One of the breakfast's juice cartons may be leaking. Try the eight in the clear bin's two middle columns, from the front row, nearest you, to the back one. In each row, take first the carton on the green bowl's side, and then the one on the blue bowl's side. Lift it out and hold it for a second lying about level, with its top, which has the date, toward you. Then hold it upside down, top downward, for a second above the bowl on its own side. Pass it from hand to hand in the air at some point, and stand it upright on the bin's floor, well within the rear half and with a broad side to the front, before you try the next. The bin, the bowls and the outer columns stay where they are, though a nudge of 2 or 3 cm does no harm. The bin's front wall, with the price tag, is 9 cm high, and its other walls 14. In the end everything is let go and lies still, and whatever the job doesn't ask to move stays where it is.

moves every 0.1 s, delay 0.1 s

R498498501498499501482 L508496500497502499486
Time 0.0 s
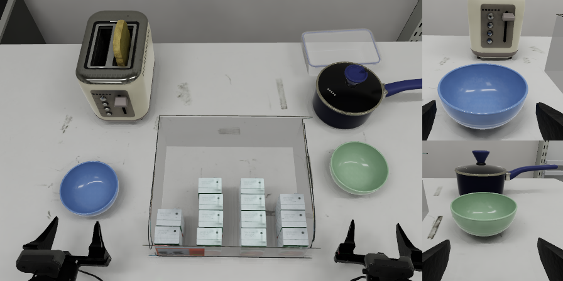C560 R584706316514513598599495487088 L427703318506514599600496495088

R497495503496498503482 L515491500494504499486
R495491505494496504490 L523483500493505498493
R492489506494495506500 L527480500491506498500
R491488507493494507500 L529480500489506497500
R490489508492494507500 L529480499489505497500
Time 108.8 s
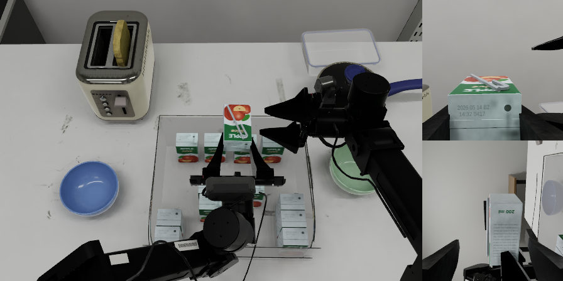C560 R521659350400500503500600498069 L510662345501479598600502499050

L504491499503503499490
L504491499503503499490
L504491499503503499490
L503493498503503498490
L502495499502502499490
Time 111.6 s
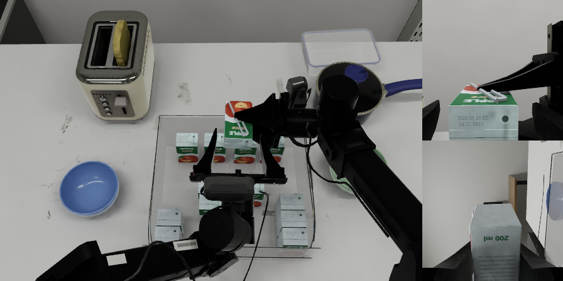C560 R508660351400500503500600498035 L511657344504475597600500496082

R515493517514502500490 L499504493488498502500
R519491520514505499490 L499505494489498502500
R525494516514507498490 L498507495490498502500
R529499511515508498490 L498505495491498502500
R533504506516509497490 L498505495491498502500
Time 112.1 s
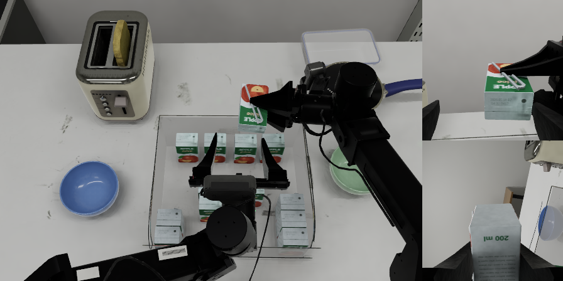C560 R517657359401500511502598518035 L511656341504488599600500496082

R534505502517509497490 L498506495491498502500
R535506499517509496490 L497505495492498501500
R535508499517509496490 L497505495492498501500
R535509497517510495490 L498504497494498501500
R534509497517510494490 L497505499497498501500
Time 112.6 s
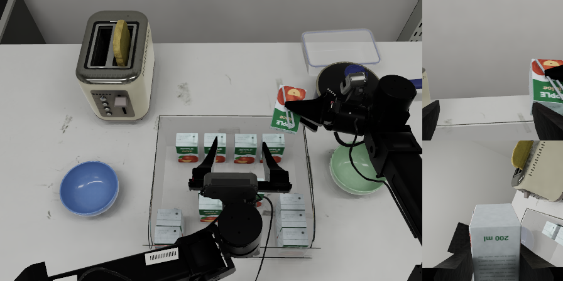C560 R534661360404501527512591540035 L511655338505499600600500495082

R534508496517509493490 L497506500
R534510496517509493490 L497505500
R533512495516509493490 L497504500
R533511495516509492490 L497504500
R533509494516509491490 L498503500
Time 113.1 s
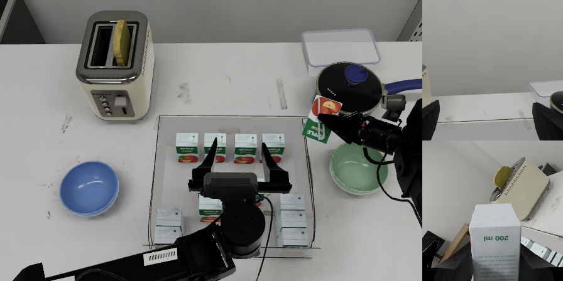C560 R552667358410502543529577557035 L510656338504501600600500496082

R533510494516509491490 L499502500
R531511494516509491490 L500502500
R529510495516508491490
R524506495516508490490
R520505495515508489490
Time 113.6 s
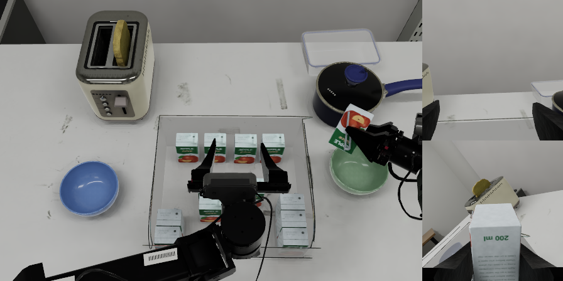C560 R568673356418503558549556567035 L510656338503501600600500497082

R516503496515507488490
R514503497515507488490
R512503498514507489490
R510502498513506489490
R508500499513506489490
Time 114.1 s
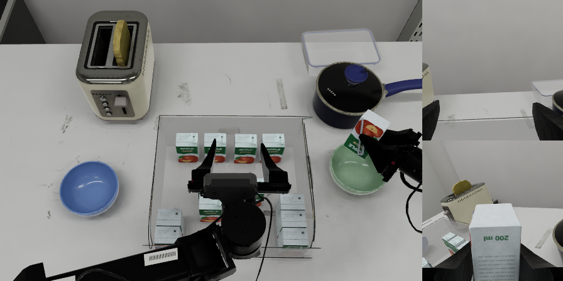C560 R575675355427502568565531569035 L510656338503501600600500497082

R507500498512506489490
R507500498511505490490
R506501499510505491490
R507501499509504492490
R507500498507504493490
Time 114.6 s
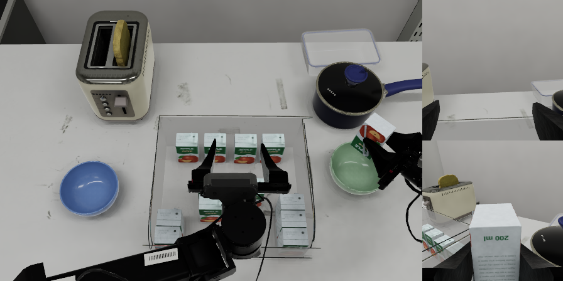C560 R578676354433501574574508567035 L510656338503501600600500497082

R504499498504502496490
hold
hold
hold
hold
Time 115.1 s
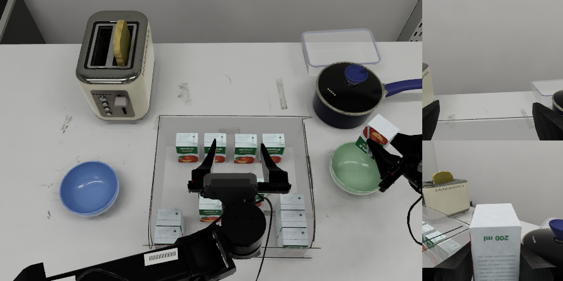C560 R580676354435501576576502565035 L510656338503501600600500497082

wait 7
R492497500497498503490
R484494501493496506490
R473490501489494510490
R468488501486494512490
R465488501483493513490
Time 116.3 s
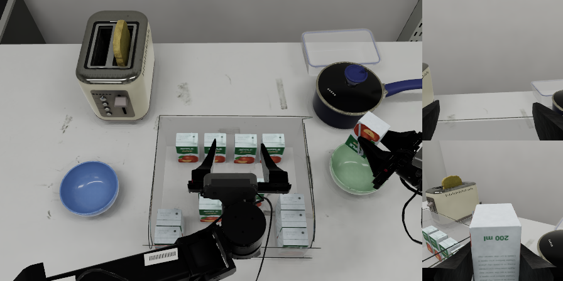C560 R573673354431502572572513569035 L510656338503501600600500497082

R465488502482493513490
R465490501481493513490
R465491501481493513490
R464492501481493513490
R464493501481493512490
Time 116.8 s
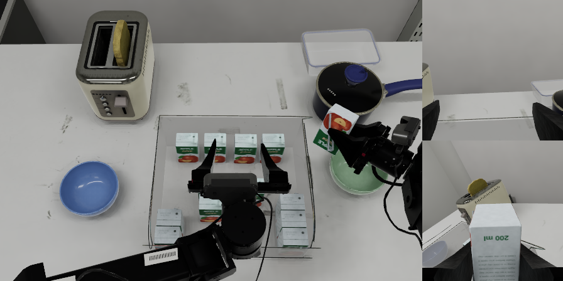C560 R555668354421506561557544569035 L510656338503501600600500497082

R464494501480493511490
R464494501480493511490
R463495501480493510490
R464495501480493510490
R464494500480493510490
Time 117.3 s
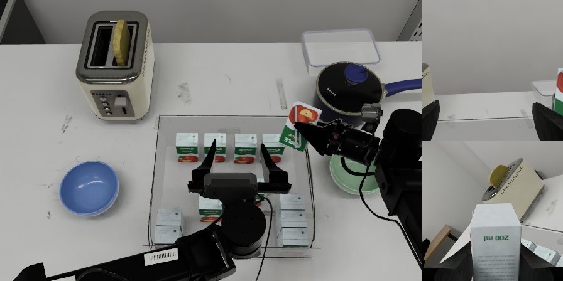C560 R537665354413509548539573557035 L510656338503501600600500497082

R463494500480493509490
R465494500480493509490
R467495501480494509490
R473496501480494508490
R476495500480493508490
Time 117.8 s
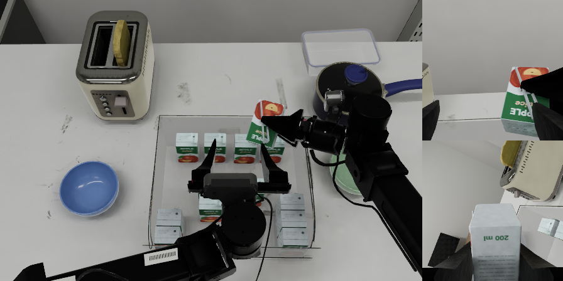C560 R521663353407509535522592534035 L510656338503501600600500497082

R481496499480493508490
R482497498479492508490
R486496497480491508490
R488495496480491508490
R490494495480491507490
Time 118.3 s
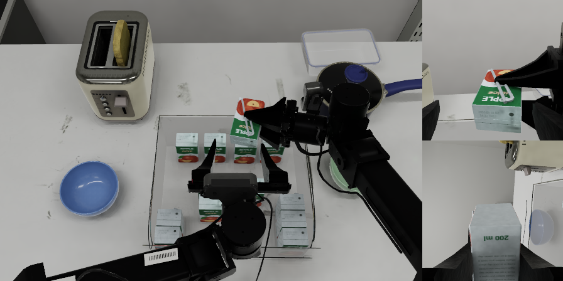C560 R513662354403507522508600503035 L510656338503501600600500497082

R491494495480490507490
R493495494481490506490
R493496494481491505490
R492495495483492505490
R492495495486492504490
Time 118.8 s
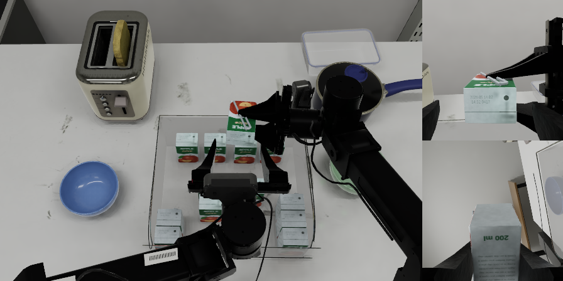C560 R509660352400503508500596473035 L510656338503501600600500497082

R495497497492495502490
R498498498497497501490
hold
hold
hold
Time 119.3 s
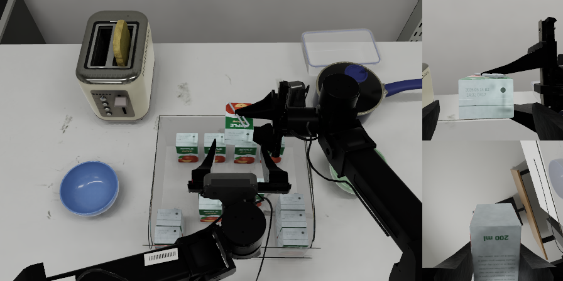C560 R508659351400501503499593464035 L510656338503501600600500497082

hold
hold
hold
hold
L501500509
L501500517
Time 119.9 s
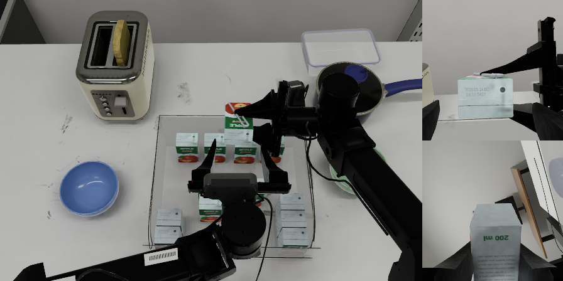C560 R508659351400500502500593464035 L510656338503501600600500497082

L502500519500501500482
L502499516500502500482
L502499509500502500466
L502499504500501500474
L501499501500500500487
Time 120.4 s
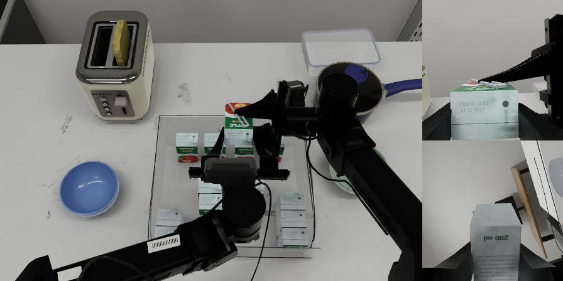C560 R508659351400500502500593464035 L510657345503502600600501497052

L502499501500501499490
L501499501500501499490
L501499501500501500490
R500500500500500500539 L502499500
R500500500500500500539 L502499500
R502501500499501500527 L500498500
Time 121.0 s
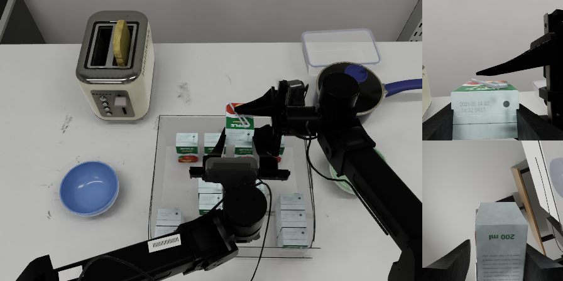C560 R508659351400500502499594465056 L511658345504503600600502496050

R505503501499501500508 L498495500
R514503501 L492499503497499498490
R521503500 L487503506493498499490
R530503500 L481510508488498501490
R533504499 L479517509485498502490
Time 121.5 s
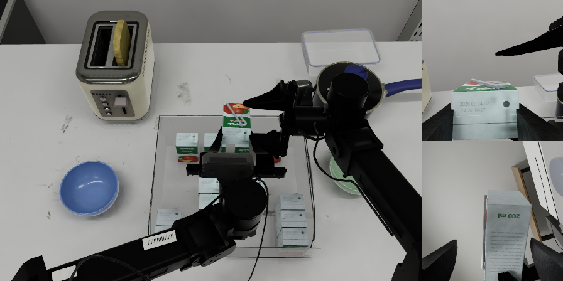C560 R513658350400499502499594465073 L509659346504509600600502496050

R527507503498504497500 L476522510482498503490
R520509506498508496500 L475524510481498504490
R509511512498510494500 L474523508480498503490
R503513517499510493500 L474523507479497503490
R496516521498510491500 L477520505479497503490
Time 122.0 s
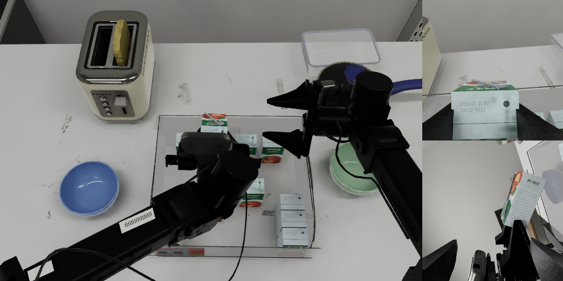C560 R523660353401504511500594465073 L498669352501538593600505497050

R492519522497509490500 L481520504478498503490
R490518520497509489500 L484517502478498503490
R490517519497509488500 L485515501478498503490
R491515516498509487500 L487512499479498503490
R493515513497509486500 L488511498479498504490
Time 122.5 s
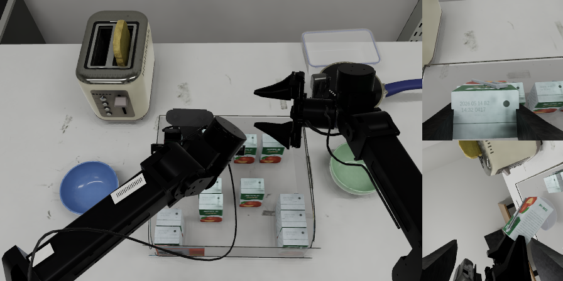C560 R518665362405519523510592463073 L491676354498568573600506497050

R495514511497508486500 L489510497480498504490
R496514510497508486500 L489510497481498504490
R497514508497508486500 L489509497482498503490
R498513507497508486500 L489508496483498503490
R499512506497507486500 L489508496485498504490
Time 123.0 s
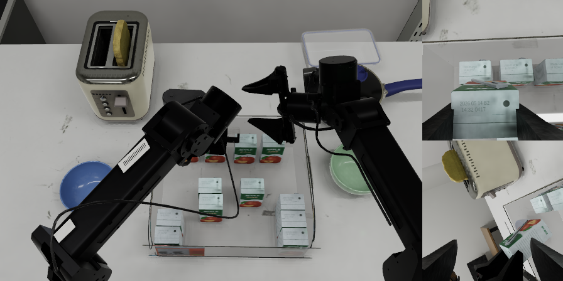C560 R514667366413538533523588459073 L488679354496587550600505498050

R499512506496506487500 L489508496487499504490
R499513506496505488500 L491507496491499504490
R500513506496505490500 L492504497496499504490
R501511503497503493500 L494502497499500503490
R503509502498502496500 L496502499
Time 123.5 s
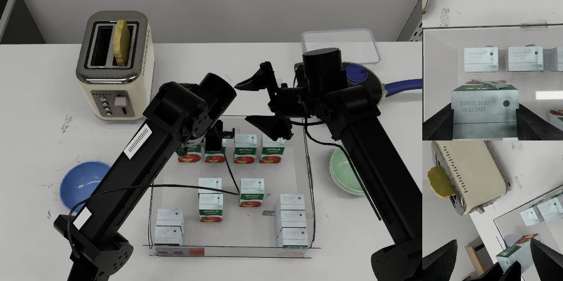C560 R512669368423551537534583455073 L486682354494593537600507499049

R503508501499501497500 L497499500
R503508502 L497498500
R503508502 L496499500
R503508501 L497500500
R502506501 L498500499
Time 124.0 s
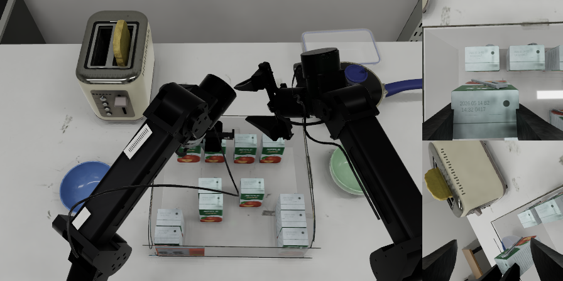C560 R513670368424553538535582455073 L486682354494593537600507499049

R502504501
R501502500
hold
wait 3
R502502495500500499500 L499507500499500500490
R503504491500499497500 L499515499
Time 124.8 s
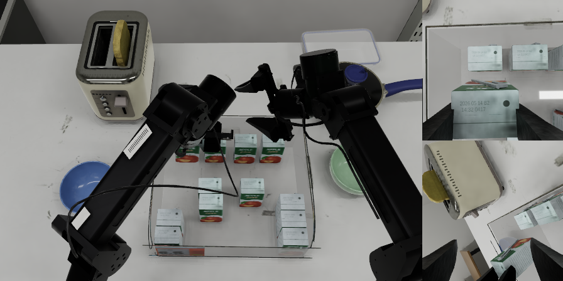C560 R513671368425555537536581454073 L485682353492593537600509499049

R505504487502498495500 L501526501499500500490
R505506483502497494500 L503532503499500499490
R505508479502496492500 L504534506
R504509477502495491500 L504534507499500497490
R504510475502495491500 L504529507499500497490
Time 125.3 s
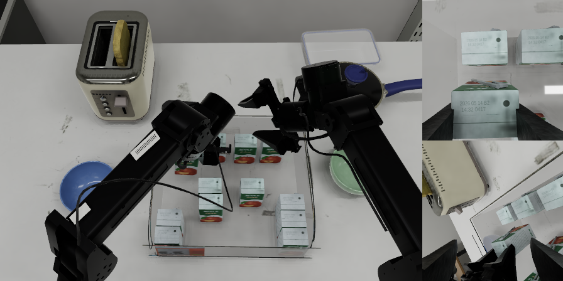C560 R516675361429561535545578456073 L484697353490594533599511498049

R504511474502495490500 L504525507
R503511473502494490500 L504518505
R502511473502494489500 L503514504
R500511473502494489500 L503510503499500498490
R499511473502494489500 L503507502
